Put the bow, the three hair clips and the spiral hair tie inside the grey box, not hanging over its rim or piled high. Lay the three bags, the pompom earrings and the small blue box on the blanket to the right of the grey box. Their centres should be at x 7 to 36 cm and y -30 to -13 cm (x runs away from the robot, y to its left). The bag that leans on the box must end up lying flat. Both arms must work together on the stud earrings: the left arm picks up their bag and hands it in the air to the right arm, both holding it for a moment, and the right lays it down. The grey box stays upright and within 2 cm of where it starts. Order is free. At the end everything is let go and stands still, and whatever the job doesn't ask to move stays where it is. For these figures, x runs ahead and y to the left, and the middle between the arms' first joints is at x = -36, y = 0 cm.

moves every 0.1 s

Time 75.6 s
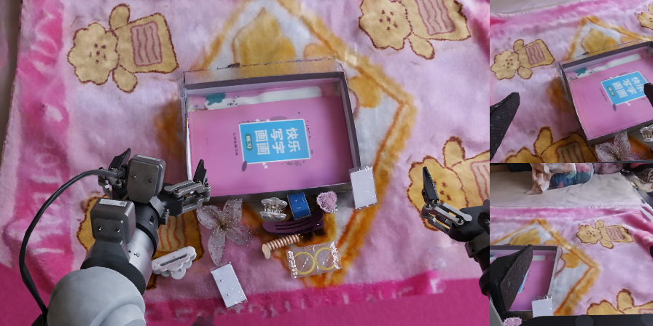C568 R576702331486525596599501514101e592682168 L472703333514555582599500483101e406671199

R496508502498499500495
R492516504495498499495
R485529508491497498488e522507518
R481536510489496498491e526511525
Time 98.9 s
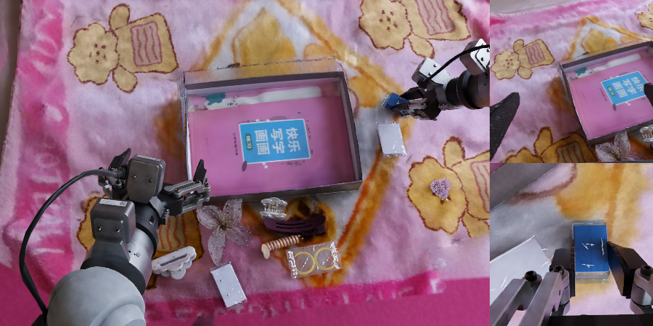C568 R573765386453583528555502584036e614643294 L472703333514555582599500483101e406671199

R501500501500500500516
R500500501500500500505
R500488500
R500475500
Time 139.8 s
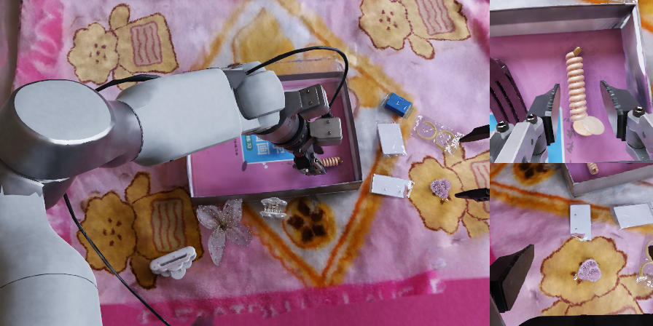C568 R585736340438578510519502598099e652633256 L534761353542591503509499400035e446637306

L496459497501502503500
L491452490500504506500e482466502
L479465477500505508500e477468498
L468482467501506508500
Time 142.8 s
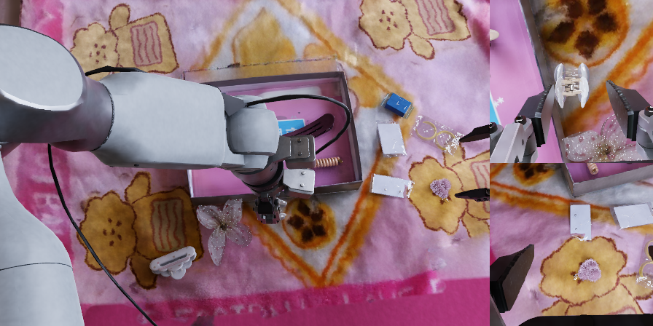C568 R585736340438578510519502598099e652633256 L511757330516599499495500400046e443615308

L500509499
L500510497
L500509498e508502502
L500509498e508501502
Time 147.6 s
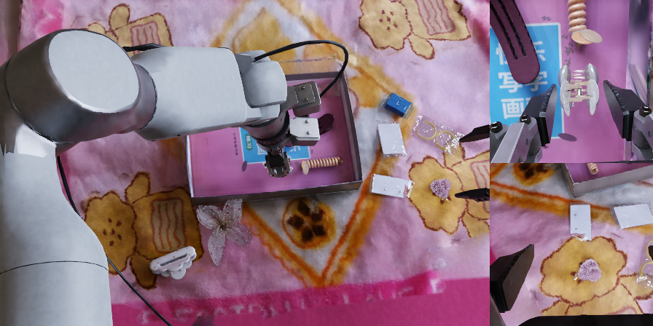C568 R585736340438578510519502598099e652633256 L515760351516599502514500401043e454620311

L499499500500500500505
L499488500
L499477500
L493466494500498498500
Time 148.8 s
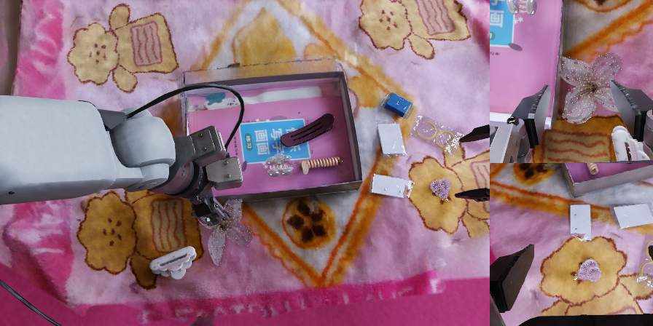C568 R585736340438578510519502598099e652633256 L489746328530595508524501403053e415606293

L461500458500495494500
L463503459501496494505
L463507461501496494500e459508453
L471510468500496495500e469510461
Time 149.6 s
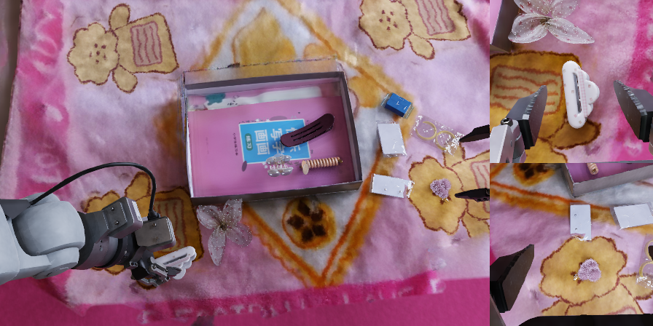C568 R585736340438578510519502598099e652633256 L469750307540591514532500405058e394609269

hold
L501509499500498500500
L502518498500495500500
L501521496499496500500
L501519497
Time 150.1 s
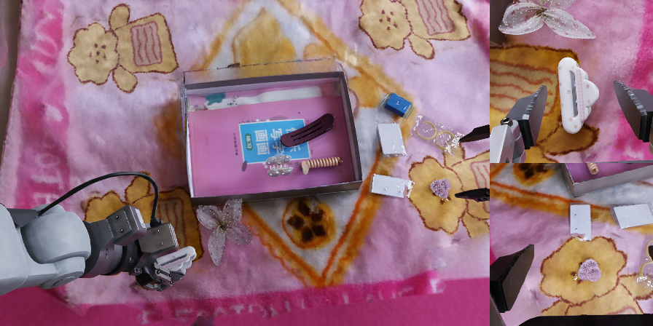C568 R585736340438578510519502598099e652633256 L470755306540591515536500407058e395612271

L500517501
L500516500
L500516500e503513504
L500516500e502513503
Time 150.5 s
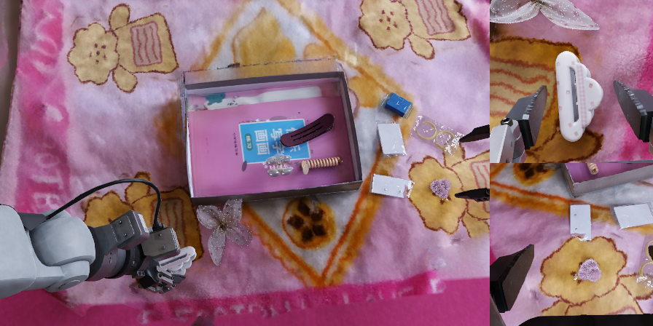C568 R585736340438578510519502598099e652633256 L470762306540591515536500407058e397616274

L500509500500499500460
L500503500500499500460
L501500501500499500460
L501500500500500500464
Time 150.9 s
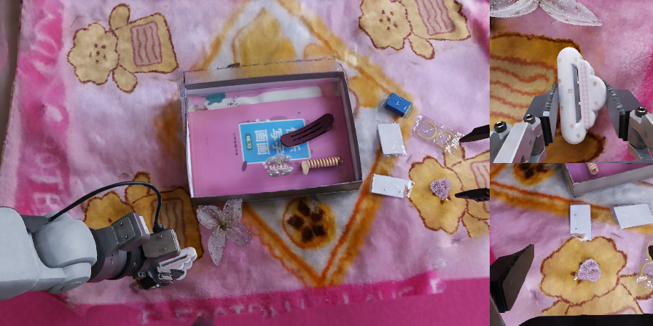C568 R585736340438578510519502598099e652633256 L469764307540591515537500407037e397618274

L501500500500500500464
L501500499500500500464
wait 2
L501489499
L501478499
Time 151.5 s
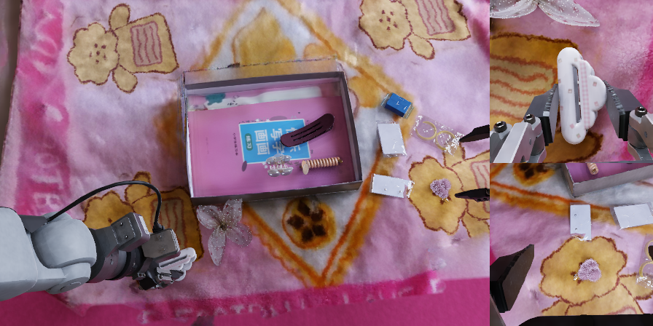C568 R585736340438578510519502598099e652633256 L469763306539591515537500407037e397618274

L501465502501498499490
L502458502501496499490
L510458514500494499490
L519460528500493499490
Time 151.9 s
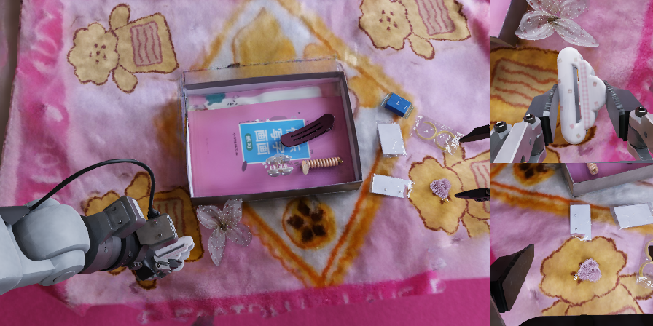C568 R585736340438578510519502598099e652633256 L471747309538591517544499410037e393610266

L525475543501493500490e507501512
L529489550502493500490e515509525
L529498551501492499490
L527500550500492500490
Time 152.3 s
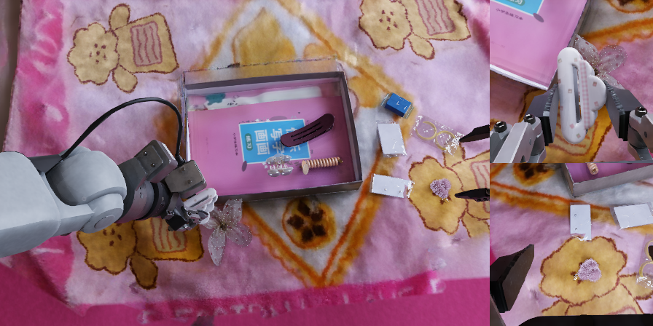C568 R585736340438578510519502598099e652633256 L481742328537590522553499415037e398612275

L526500551501493500490
L527500552501493500490
L525501551500492500490
L526500552501492500490
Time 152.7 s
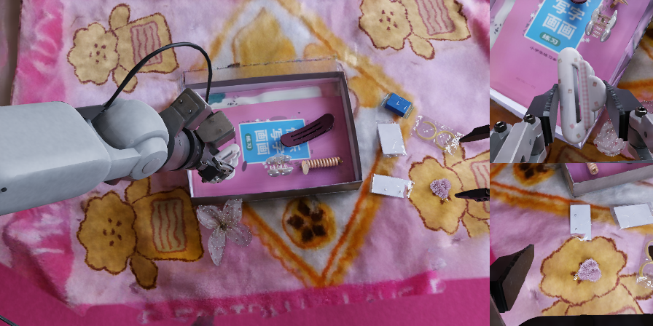C568 R585736340438578510519502598099e652633256 L492742348534590526562499421037e410615288

L525500552501492501490
L526500551500492501490
L526499552501492500490
L526499553501491500490
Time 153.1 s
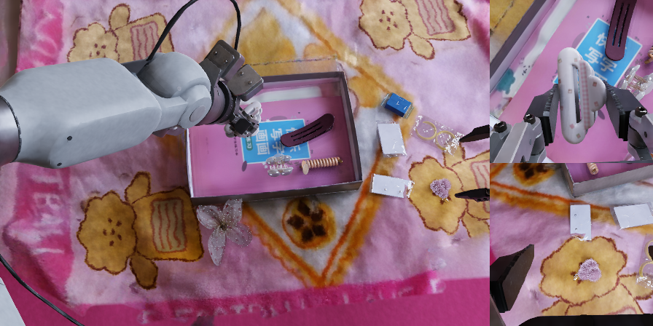C568 R585736340438578510519502598099e652633256 L502742368531591530570500429037e423620299

L523511547500491500490
L521522544501492500490
L509534525500493500490
L502537510500493500490
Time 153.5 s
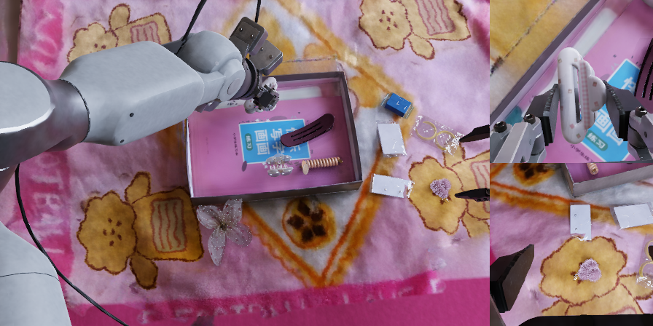C568 R585736340438578510519502598099e652633256 L509751382527590533577500436037e436629304

L498530502499495500490
L501521500
L501514502
L500514501
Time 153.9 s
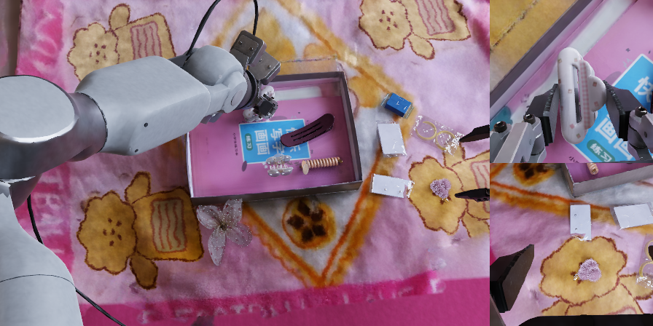C568 R585736340438578510519502598099e652633256 L509759382527590533579500438037e440635305

L500510499e506502502
L499505499e504498502
hold
L499499502
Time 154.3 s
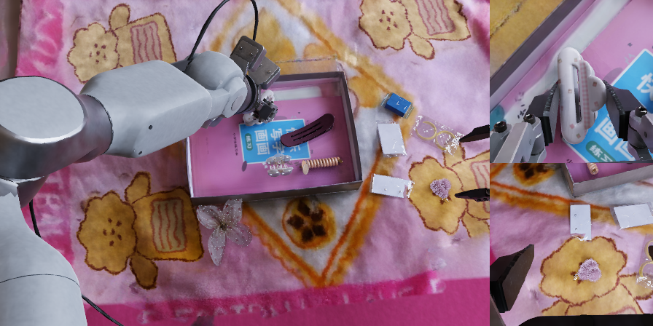C568 R585736340438578510519502598099e652633256 L509761381527591533579500438037e441635305

L500499502
L500499502
L500498501
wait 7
L500500500500500500518
L500500500500500500518
L500500500500500500516
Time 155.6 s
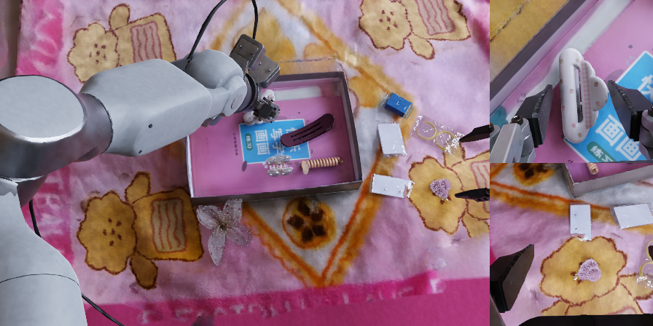C568 R585736340438578510519502598099e652633256 L509761382527590533579499438051e441635305

L500499500500500500506
L500487500
L500476500
L498463491500496500500
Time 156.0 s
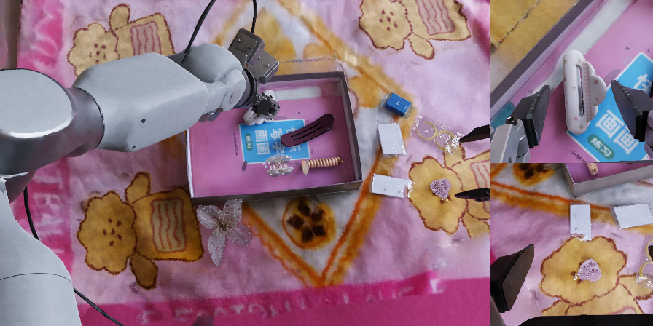C568 R585736340438578510519502598099e652633256 L507755381525591534580500440054e438631304

L496458480500492500500
L494472460499491499500
L492488447498491499500e467490485
L489499438498491500500e468498483
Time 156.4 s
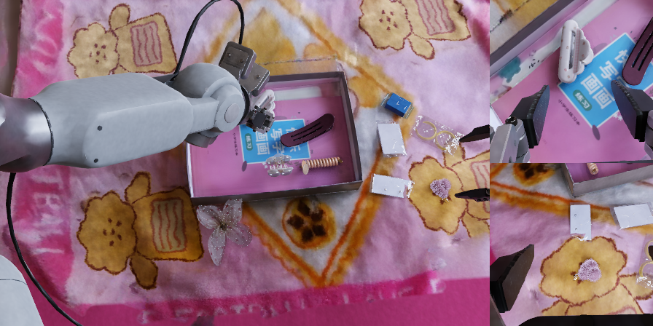C568 R585736340438578510519502598099e652633256 L502746367519591537588501453054e425625299

L489499439498491500500
L489500438498490499496
L488501438498490499500
L488502437497490499495
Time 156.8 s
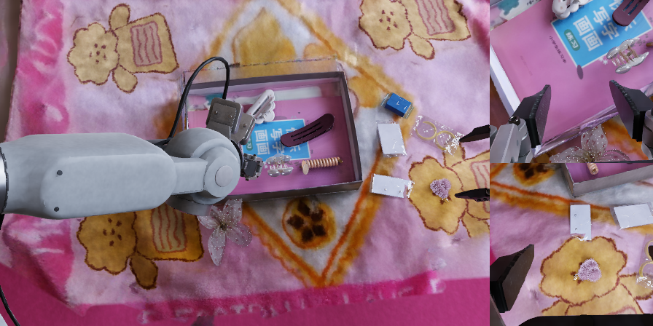C568 R585736340438578510519502598099e652633256 L496745345513591539595501468051e415626292

L487503438497490499500e475518477
L487507439498490500500e478522476
L488510440498490499500
L493512452498492499500
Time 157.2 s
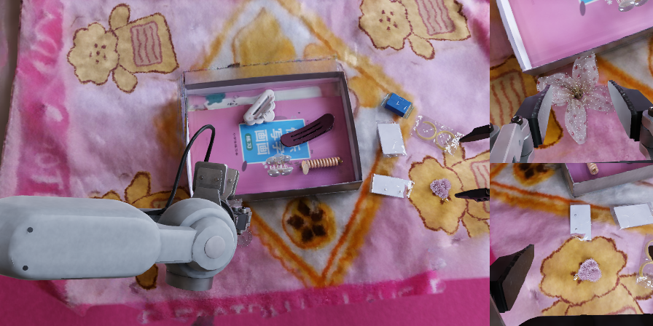C568 R585736340438578510519502598099e652633256 L491748323507592539599500483049e407632284

L493514464498494500500
L497510481498497500500
L499505491e497507495
Le497504496
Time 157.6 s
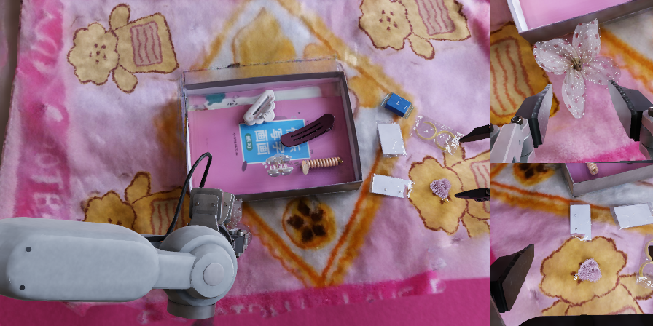C568 R585736340438578510519502598099e652633256 L489750317505593537599500487049e406635282

hold
hold
hold
L498510499500502500495
L494519499501504500495
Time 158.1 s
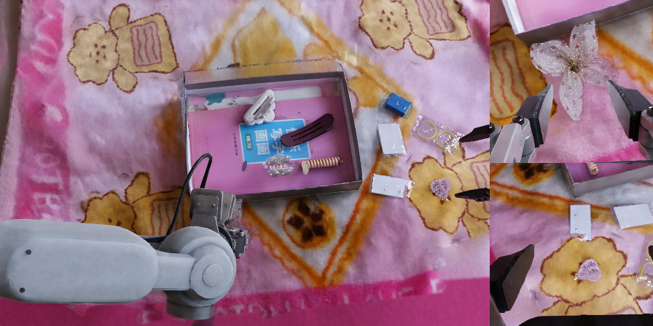C568 R585736340438578510519502598099e652633256 L490751317506592538599499486048e406636282

L491524497
L493522497
L498519499
L499518500
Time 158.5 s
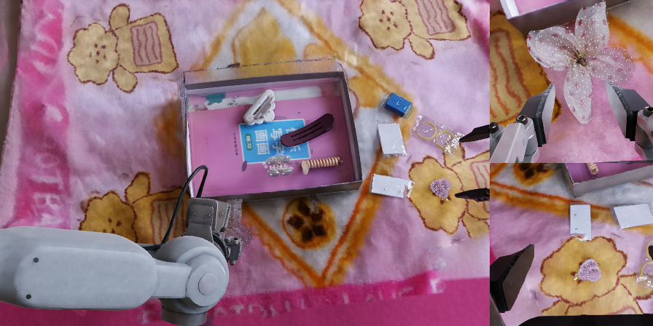C568 R585736340438578510519502598099e652633256 L488760316507592538599500483045e407640281

L499518499
L499518499e502512497
L499512499499501500460e500509496
L500505499499500500460
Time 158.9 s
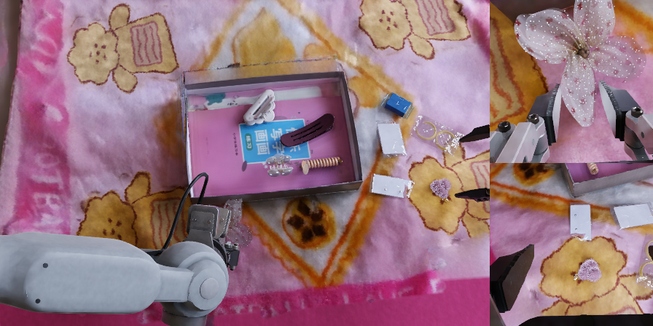C568 R585736340438578510519502598099e652633256 L488765315507593537598500483034e408643281

L500500502500500500467
L500500501500500500486
L500500500500500500489
L500500501500500500489
L500500501500500500489
hold
L500489499
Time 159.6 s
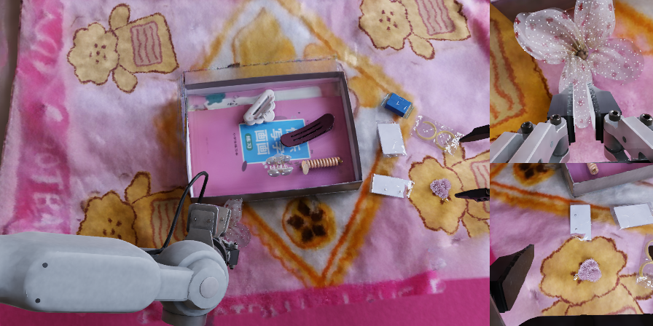C568 R585736340438578510519502598099e652633256 L487765316506593537598500483012e407642280

L500478497
L502463498501502499490
L503455499501504499490
L504453513500506499490
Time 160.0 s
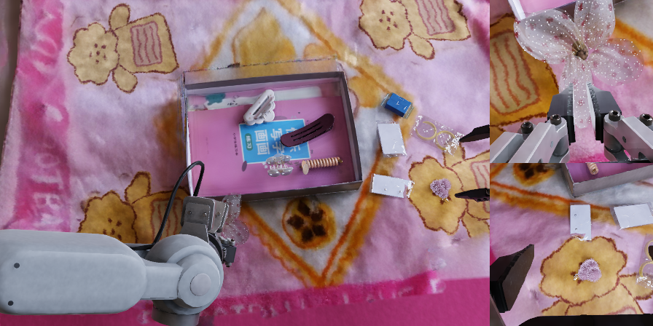C568 R585736340438578510519502598099e652633256 L487752314508593536598500479011e403636278

L506453527500507499490e487479492
L506468548502507499490e495488498
L507485557502507499490
L503496563502506500490
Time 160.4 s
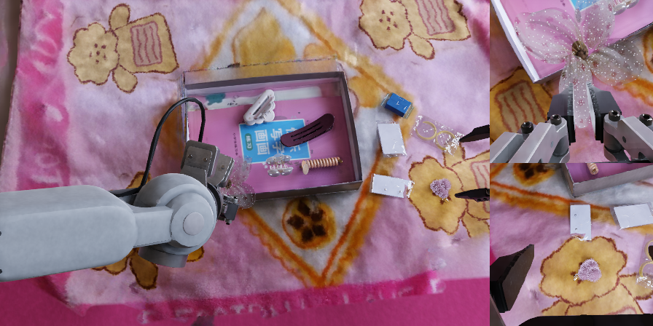C568 R585736340438578510519502598099e652633256 L489742331513593535595499468011e403631279

L502497564502506500490
L501511558501506501490
L500523553501506501490
L498535531501505501490
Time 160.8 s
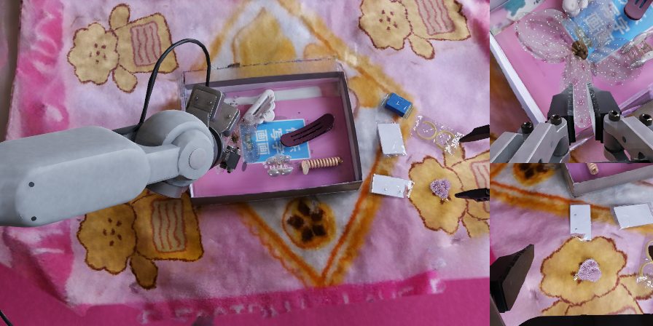C568 R585736340438578510519502598099e652633256 L491747352517592535591499458011e409631286

L493542511500504501490
L495536498499503501490
L496525499
L500517500
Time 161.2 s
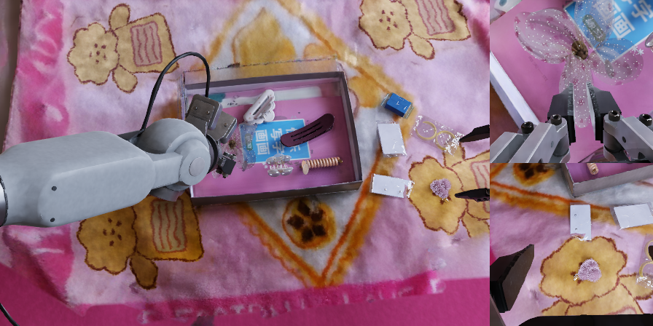C568 R585736340438578510519502598099e652633256 L490758353517592534589500455011e413636288

L500517499
L499511499
L499505499
hold
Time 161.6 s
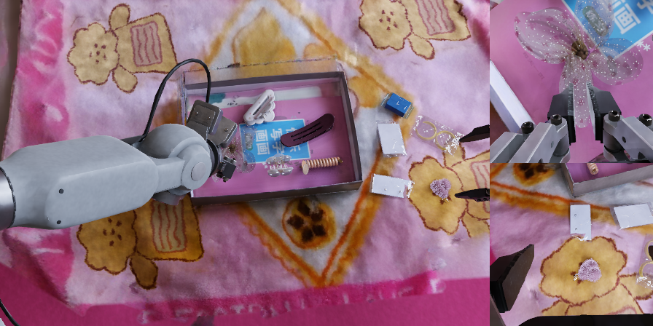C568 R585736340438578510519502598099e652633256 L489762353517593534589500455011e414638289

hold
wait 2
L500500500500500500526
L500500500500500500526
L500500500500500500522
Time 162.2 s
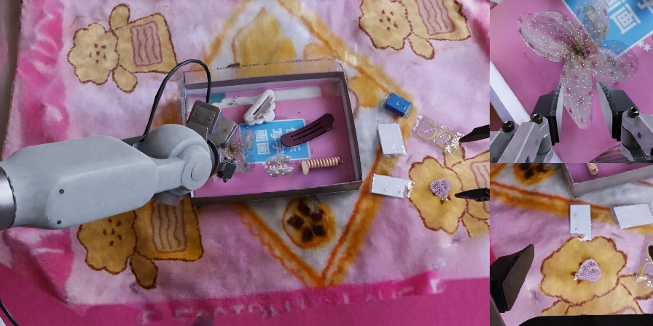C568 R585736340438578510519502598099e652633256 L490762353517592534589500455032e414637289

L500499500500500500507
L500488500
L500477500
L495459500e485474495
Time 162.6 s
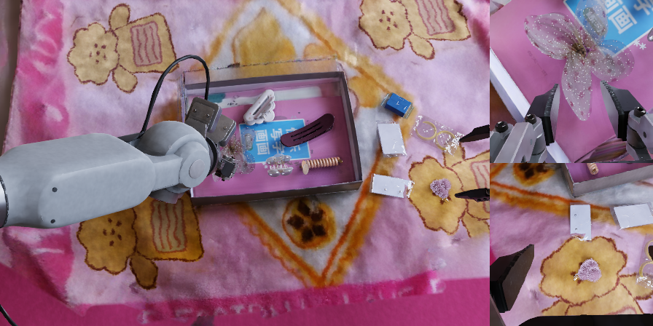C568 R585736340438578510519502598099e652633256 L489757352517593533590500456036e412634287

L492449500e480468490
L476452495501501500523
L465460488500501499523
L457468485500500500540
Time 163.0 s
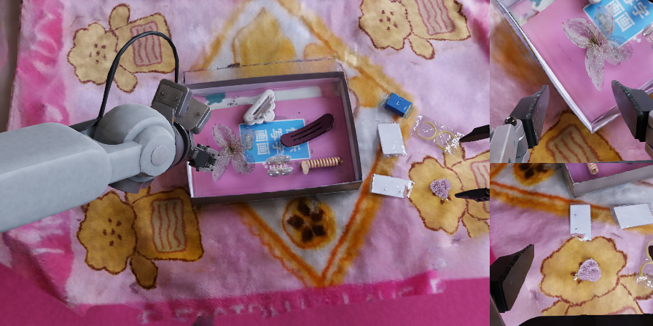C568 R585736340438578510519502598099e652633256 L480741349517593533589500455055e402624280

L459470486500500500532
L469476488500500500536
L476481492501500500521e485481478
L490489495500501499512e494486491
